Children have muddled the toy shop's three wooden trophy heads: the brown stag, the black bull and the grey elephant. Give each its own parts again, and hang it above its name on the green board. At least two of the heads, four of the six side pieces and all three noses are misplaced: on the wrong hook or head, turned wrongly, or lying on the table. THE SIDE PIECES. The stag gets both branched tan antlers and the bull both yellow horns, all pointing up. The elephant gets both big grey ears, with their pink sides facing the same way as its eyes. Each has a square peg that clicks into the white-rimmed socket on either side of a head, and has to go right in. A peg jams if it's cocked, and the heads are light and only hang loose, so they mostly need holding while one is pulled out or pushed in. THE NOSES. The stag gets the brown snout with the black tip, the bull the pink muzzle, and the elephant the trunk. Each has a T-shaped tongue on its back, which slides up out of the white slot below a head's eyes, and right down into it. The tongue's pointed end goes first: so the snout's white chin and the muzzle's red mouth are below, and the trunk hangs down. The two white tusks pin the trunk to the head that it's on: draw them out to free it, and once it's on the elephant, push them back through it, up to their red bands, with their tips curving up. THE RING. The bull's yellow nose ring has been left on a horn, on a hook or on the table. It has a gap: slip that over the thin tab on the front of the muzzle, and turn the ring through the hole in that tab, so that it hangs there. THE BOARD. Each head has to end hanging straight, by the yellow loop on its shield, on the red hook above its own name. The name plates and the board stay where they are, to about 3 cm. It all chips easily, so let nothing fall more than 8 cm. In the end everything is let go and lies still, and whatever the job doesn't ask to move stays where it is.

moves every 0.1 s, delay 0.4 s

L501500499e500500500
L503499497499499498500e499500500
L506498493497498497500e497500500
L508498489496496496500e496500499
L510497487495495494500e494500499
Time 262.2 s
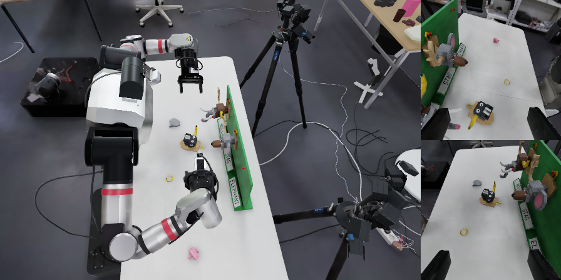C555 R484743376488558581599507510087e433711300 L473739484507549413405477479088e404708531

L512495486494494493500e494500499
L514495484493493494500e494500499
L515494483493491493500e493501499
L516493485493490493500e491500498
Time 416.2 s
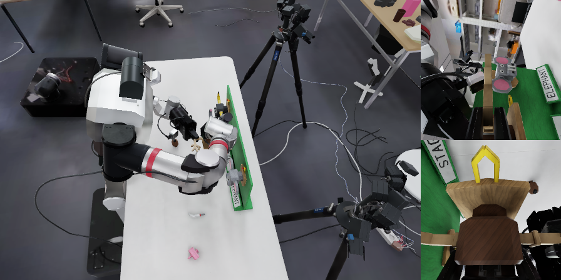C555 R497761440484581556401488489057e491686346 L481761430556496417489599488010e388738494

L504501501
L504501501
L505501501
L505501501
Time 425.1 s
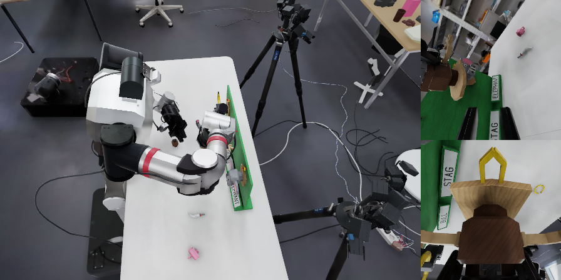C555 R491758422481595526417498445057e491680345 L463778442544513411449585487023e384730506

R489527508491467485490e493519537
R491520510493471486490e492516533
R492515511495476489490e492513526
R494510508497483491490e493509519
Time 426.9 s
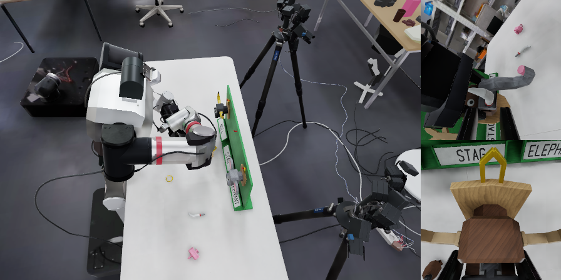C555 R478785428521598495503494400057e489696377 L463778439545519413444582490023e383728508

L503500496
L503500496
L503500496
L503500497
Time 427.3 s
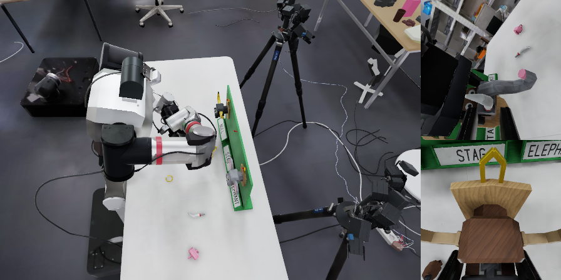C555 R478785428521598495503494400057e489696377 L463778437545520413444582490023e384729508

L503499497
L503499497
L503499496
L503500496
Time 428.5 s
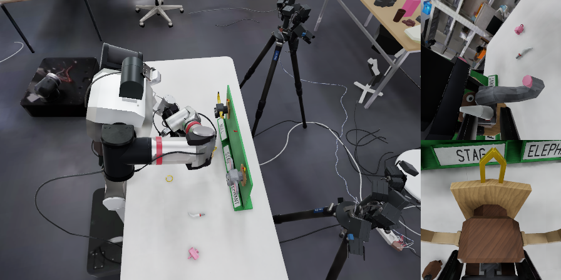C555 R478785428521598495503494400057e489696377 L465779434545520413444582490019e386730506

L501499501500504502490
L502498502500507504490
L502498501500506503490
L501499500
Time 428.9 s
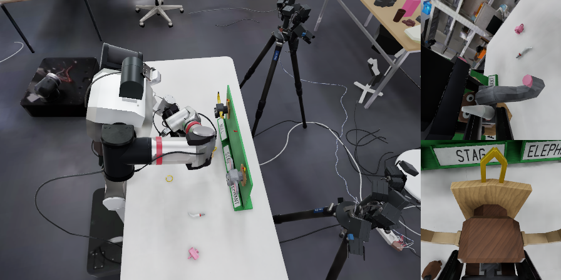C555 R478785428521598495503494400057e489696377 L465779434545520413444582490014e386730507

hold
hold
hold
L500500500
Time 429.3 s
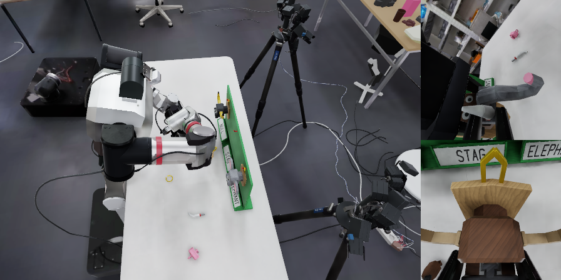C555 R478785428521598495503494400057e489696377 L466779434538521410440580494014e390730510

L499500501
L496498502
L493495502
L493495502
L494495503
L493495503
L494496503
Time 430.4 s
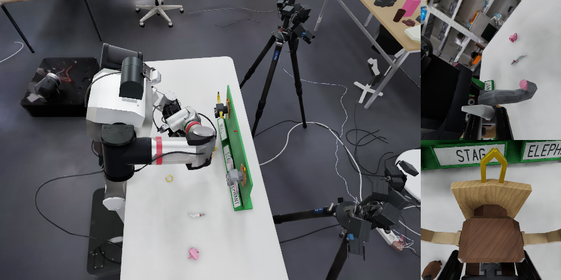C555 R478785428521598495503494400057e489696377 L462776435537521410440580494014e387727512

L493495503
L493497504
L496499503
hold
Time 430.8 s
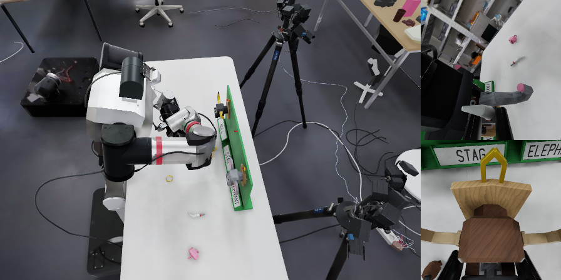C555 R478785428521598495503494400057e489696377 L460774436537521410440580494014e385725512

hold
hold
hold
hold
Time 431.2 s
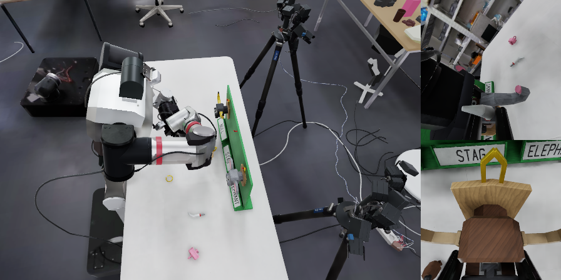C555 R478785428521598495503494400057e489696377 L458772437538521410440580494014e383724513

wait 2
R503500500499499498490e499500502
R513500500499498492490e498502505
R525499502499497484490e497504507
R534497504500496478490e496505509
R536492508501495475490e495506510
R535486511502495474490e494506511
R531482514504495475490e494506510
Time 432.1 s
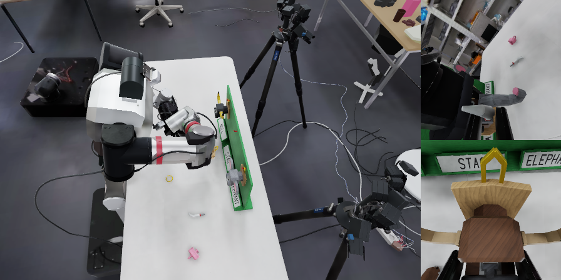C555 R482785428530595495505493400057e488697378 L458773437538521410440580494014e383723513

R525481514505496478490e495505509
R517483512505497483490e496504507
R509489508503498489490e497503504
R503496502501499496490e499501502
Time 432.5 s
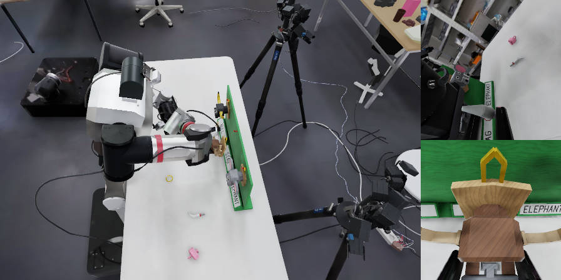C555 R498780432563578500509493401057e486699383 L458773437538521410440580494014e383723513

hold
hold
hold
hold
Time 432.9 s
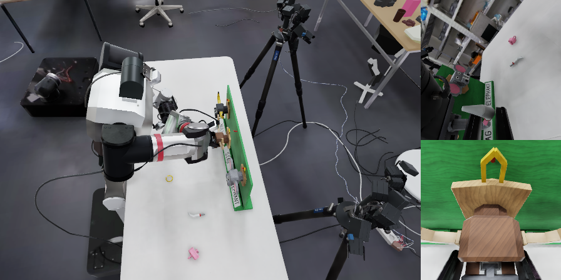C555 R504774436578563507512496401057e484701385 L458773437538521410440580494014e383723513

R505500501
R508501501
R510501501
R509500501e500510491
R508500501e499512490
R506502499
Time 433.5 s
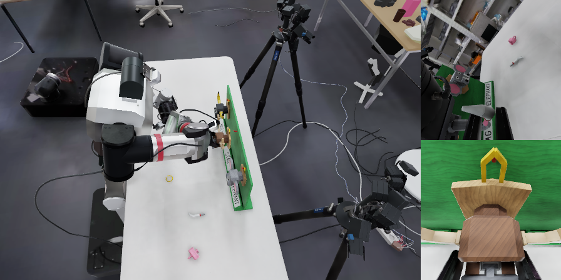C555 R504774436577563507512496401057e484701385 L458773437538521410440580494014e383723513

R505500501
R506500501
R506500501e499508494
R505500501e498509494
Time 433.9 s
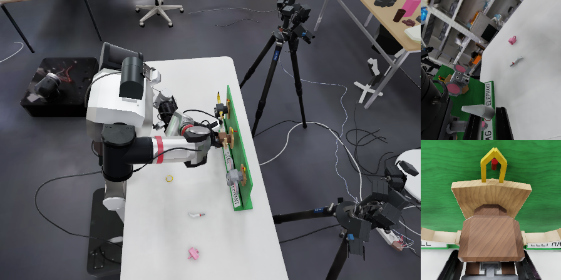C555 R508775436578563507512496401057e485703382 L458773437538521410440580494014e383723513

R503502500
R504501501
R503502501
R502502500
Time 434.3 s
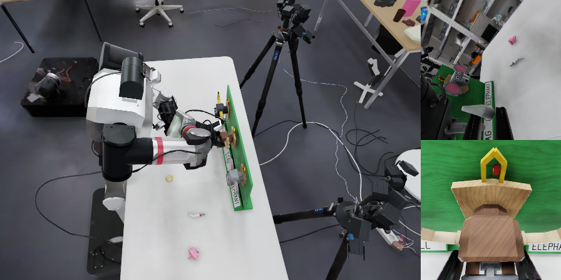C555 R510775437578562507513496401057e485704381 L458773437538521410440580494014e383723513

R501503500e497509496
R501503500e497510495
R502503499
R502502500
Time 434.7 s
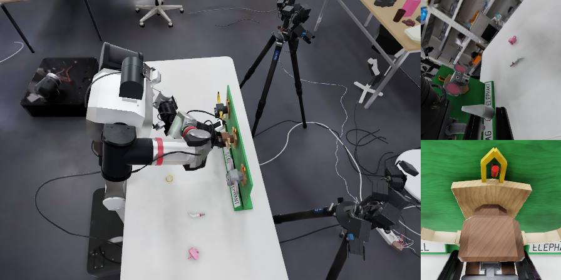C555 R511775437578563507512496401057e484705380 L458773437538521410440580494014e383723513

R501502500
R500503501
R500504501
R500504501
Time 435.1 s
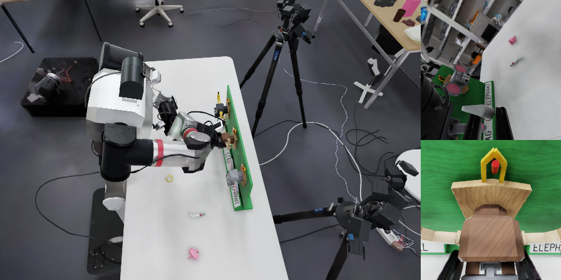C555 R511777437578563507512496401057e484708379 L458773437538521410440580494014e383723513

R500503500e496509497
R500502500e497508496
hold
hold
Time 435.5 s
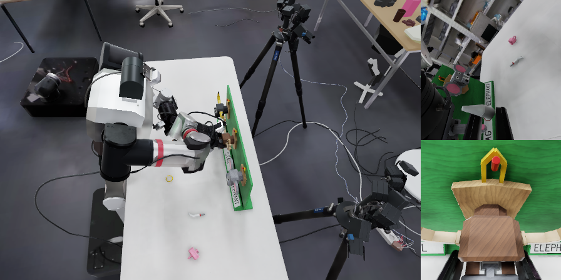C555 R512778437578563507512496401057e483708379 L458773437538521410440580494013e383723513

hold
R500501501500500500514
R500500501500500500514
R499500501500500500511
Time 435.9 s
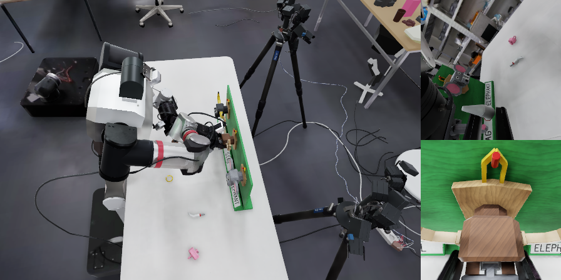C555 R512778437578562507512496401057e483710378 L458773437538521410440580494013e383723513

hold
hold
hold
hold
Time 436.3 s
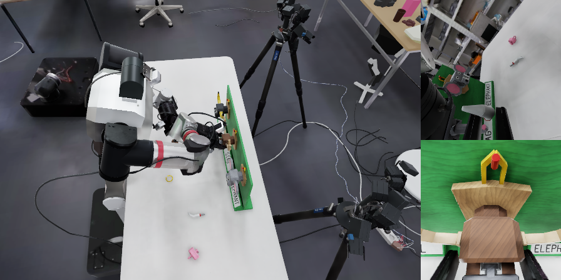C555 R512778437578562507512496401069e483710378 L458773437538521410440580494013e383723513

R489492498
R479483497
R475479499501500501468
R476478499501500500468
R486487500501500500481
R496496502
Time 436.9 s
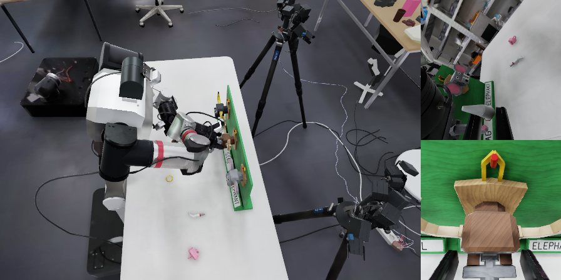C555 R509776436578562506512495401069e482710378 L458773437538521410440580494013e383723513

hold
hold
hold
R500501499499500502500e502498499
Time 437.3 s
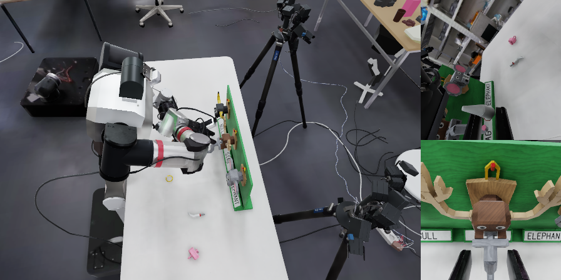C555 R501770436578562507512496401039e483709379 L458773437538521410440580494013e383723513

R500506497498500508500e505493496
R499509496498500515500e509488491
R497507497499500519500e511484488
R494503499501501519500e510483488
R493499501502501516500e508485490
R495498502502500510500e505490493
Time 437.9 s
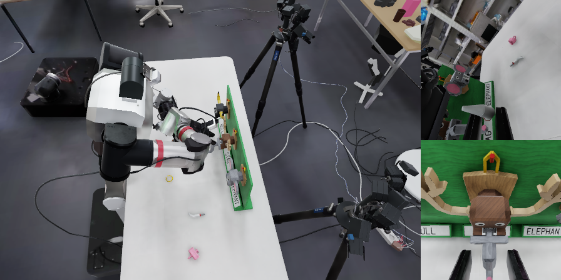C555 R501772435572570505512495401038e484707378 L458773437538521410440580494013e383723513

R498499501501500504500e502496497
hold
hold
hold
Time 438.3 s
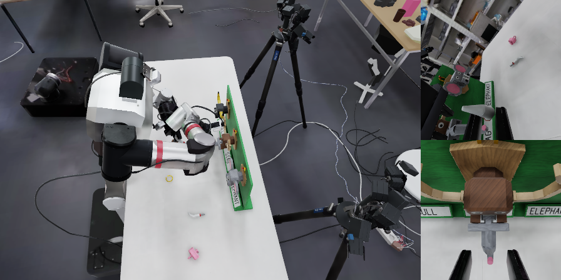C555 R498773435552585506511500401038e488701374 L458773437538521410440580494013e383723513

hold
R501503500499500499500
R501507500498500498500
R501509500497500498500
R502509499
R503509499
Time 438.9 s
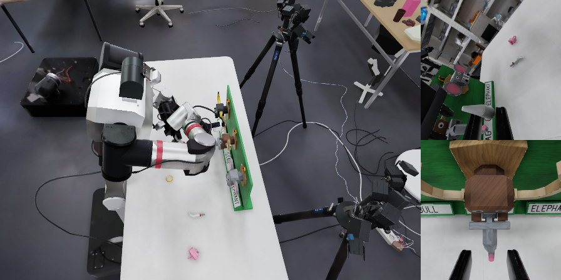C555 R497773435550586506511501401038e488701373 L458773437538521410440580494013e383723513

R503509499
R503509500
R503509500
R503509500
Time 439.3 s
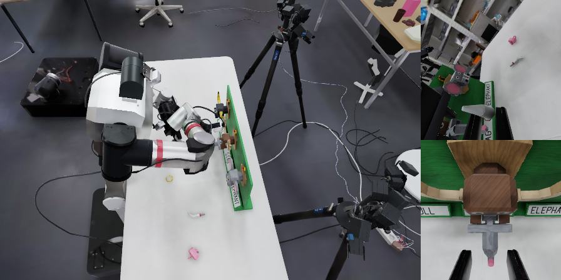C555 R499776435552585504511498401038e487702375 L458773437538521410440580494013e383723513

R503509499
R504509499
R503508499
R502507500
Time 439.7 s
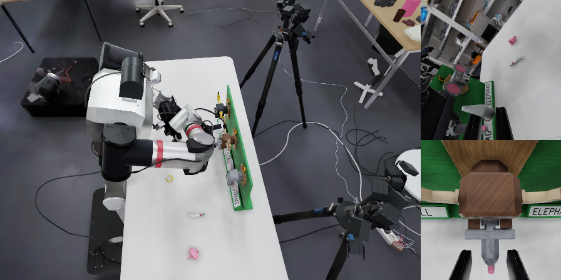C555 R500779435552585504511498401038e487703375 L458773437538521410440580494013e383723513

R501506500
R500503499499500499462
R500502499499500499462
R500502499499500500477
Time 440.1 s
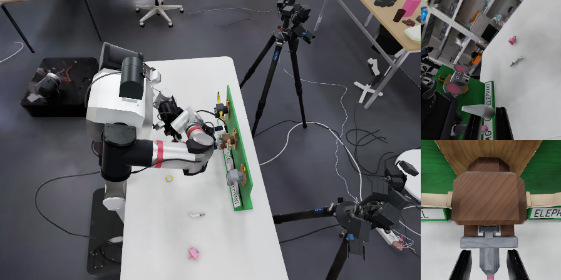C555 R502782435552585504511498401038e486704375 L458773437538521410440580494013e383723513

R500501499500500500480
R500501499500500500480
R500501499500500500480
R500497499
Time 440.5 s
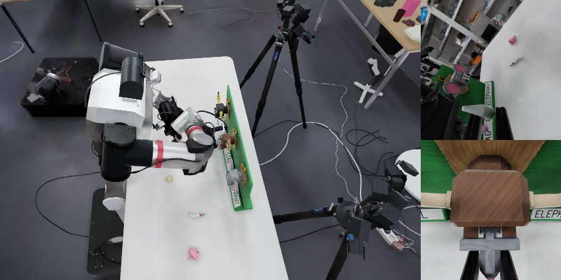C555 R502783435552585504511497401021e486705376 L458773437538521410440580494013e383723513

R499493499
R500490500
R501488502
R501488502
R501488502
R501488501
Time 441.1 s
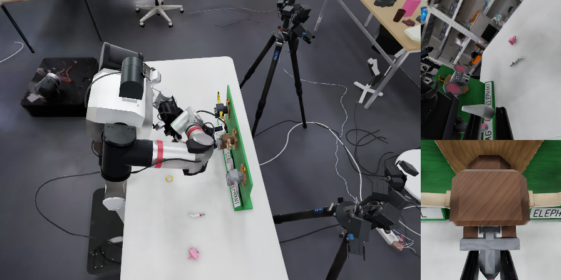C555 R502782435552585503512497401021e486704375 L458773437538521410440580494013e383723513

R501488502
R502492502
R502495502
R501497501
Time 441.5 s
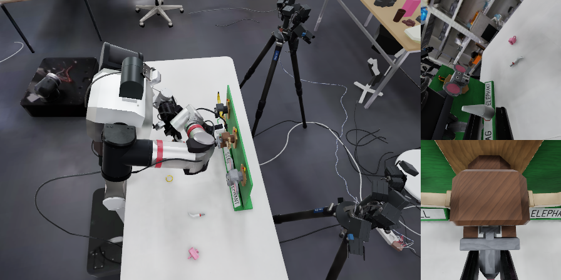C555 R501778435552586503511497401021e487702375 L458773437538521410440580494013e383723513

R501497502
R502497502
R502497502
R501497501
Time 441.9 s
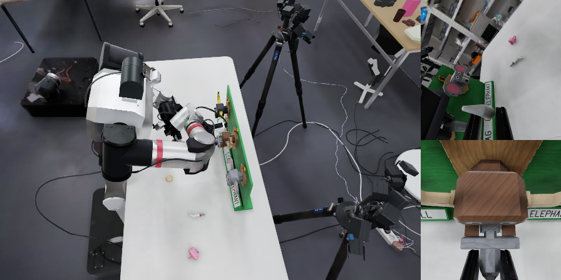C555 R501776435552585503511497401021e487701375 L458773437538521410440580494013e383723513

hold
hold
hold
hold
R492495499
